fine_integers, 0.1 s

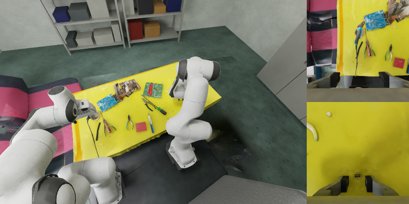R 388 -523 21, 0 0 -100, -40 -91 0, 30. L 330 282 314, 1 1 -100, 2 -100 -1, 75. Camera -220 34 1056, 54 -23 -81, -40 -92 0
38803,-52286,2130,30739,-6485,9,3007,33046,28236,31373,-31334,-239,-152,7548

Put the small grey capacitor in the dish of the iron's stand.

39069,-52396,1422,30740,-6418,60,2972,33051,28233,31355,-31334,-223,-143,7792
